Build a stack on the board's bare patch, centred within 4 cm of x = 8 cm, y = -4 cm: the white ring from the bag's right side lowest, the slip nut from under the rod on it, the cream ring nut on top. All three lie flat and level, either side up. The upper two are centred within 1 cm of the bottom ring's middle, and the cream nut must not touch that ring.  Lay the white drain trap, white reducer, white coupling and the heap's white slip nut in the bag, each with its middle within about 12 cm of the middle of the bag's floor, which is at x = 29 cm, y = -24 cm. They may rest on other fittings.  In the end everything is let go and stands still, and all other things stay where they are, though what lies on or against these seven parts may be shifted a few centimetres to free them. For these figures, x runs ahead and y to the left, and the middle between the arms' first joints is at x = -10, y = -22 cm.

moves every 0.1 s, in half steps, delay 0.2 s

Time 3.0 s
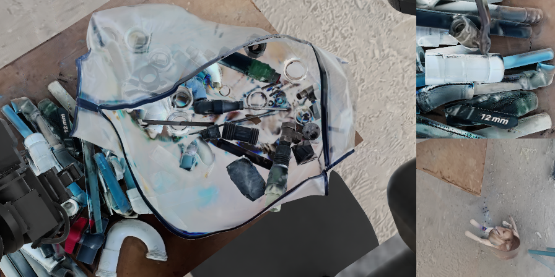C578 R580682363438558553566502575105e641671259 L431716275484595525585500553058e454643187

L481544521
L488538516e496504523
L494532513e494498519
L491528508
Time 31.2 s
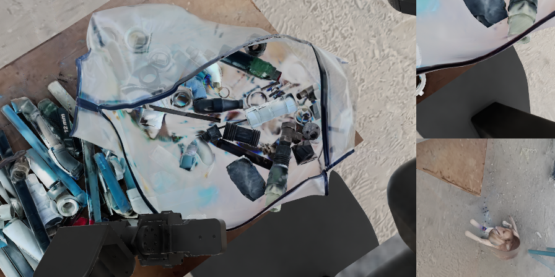C578 R580682363438558553566502575105e641671259 L498723250542591502505500400009e446620180

L507520480
L505518486
L504518490
L504516493
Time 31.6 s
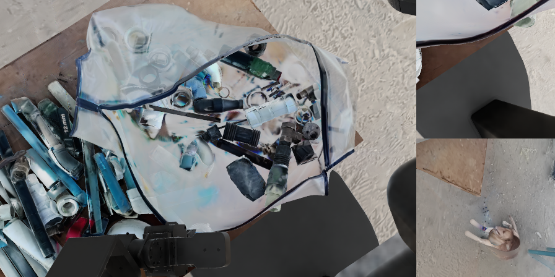C578 R580682363438558553566502575105e641671259 L500728246542591502505500400009e447620179

L505514494
L503508497
L503508500
L503510500
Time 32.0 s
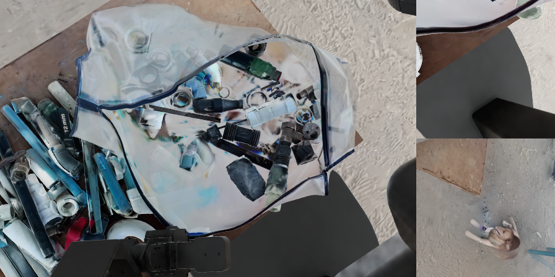C578 R580682363438558553566502575105e641671259 L500731244542591502505500400009e447621179

L503510500
L503510500
L503510500
L504506498500502500515
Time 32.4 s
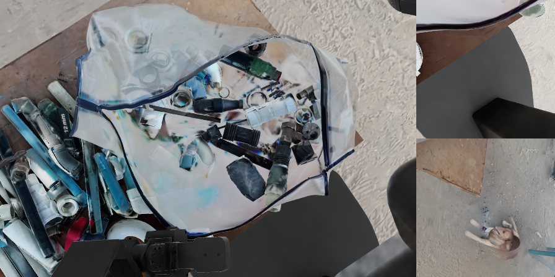C578 R580682363438558553566502575105e641671259 L500732244542591502505500400009e447622179

L503504500500502500515
L503502500500500500513
L501502499500500500506
L503500500
